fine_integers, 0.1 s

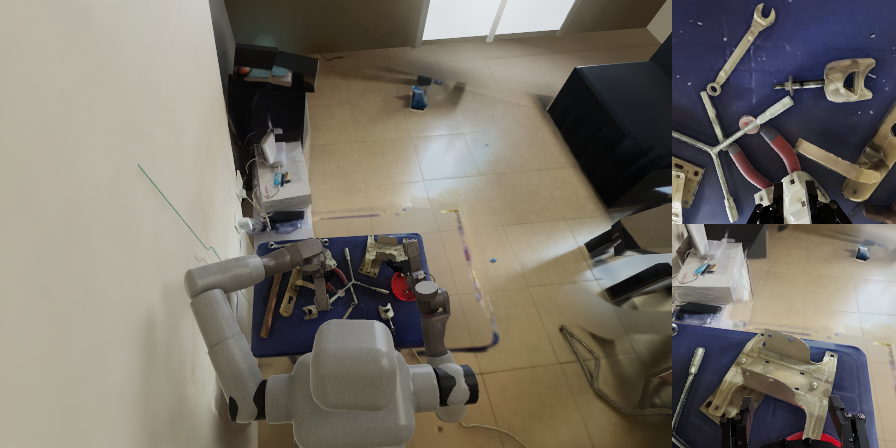R 468 -229 149, 80 13 -58, 16 -99 0, 70. L 409 61 112, 5 -7 -100, -8 99 -8, 20. Camera -83 26 1348, 51 -2 -86, -6 -100 -2
46805,-22901,14926,-27237,-2215,-13993,7020,40925,6093,11232,-1276,30928,-1140,1988

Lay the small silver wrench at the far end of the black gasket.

46805,-22901,14926,-27237,-2215,-13993,7020,36922,3722,9435,2659,31013,-797,2124
